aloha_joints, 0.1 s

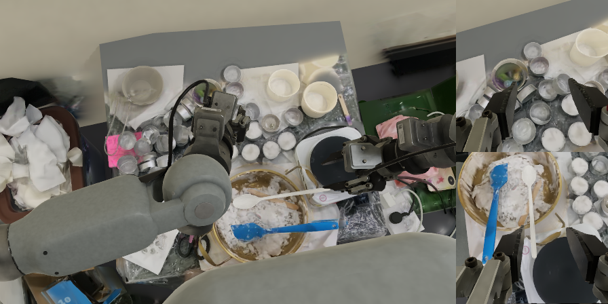R joints -40 3 -30 123 31 -15 -36, 253 -170 155, 7 56 -83, 99 -12 0, 43. L joints 24 -55 53 -119 -84 20 -68, 413 -13 143, 61 -23 -76, -35 -94 0, 49. Camera 104 35 1059, 24 -4 -97, -17 -99 0
[0.412, -0.959, 0.925, -2.073, -1.468, 0.356, -1.181, 0.49, -0.705, 0.061, -0.524, 2.148, 0.536, -0.263, -0.627, 0.43]

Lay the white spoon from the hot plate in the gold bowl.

[0.412, -0.959, 0.925, -2.073, -1.468, 0.356, -1.181, 0.50, -0.707, 0.038, -0.521, 2.141, 0.546, -0.240, -0.631, 0.45]
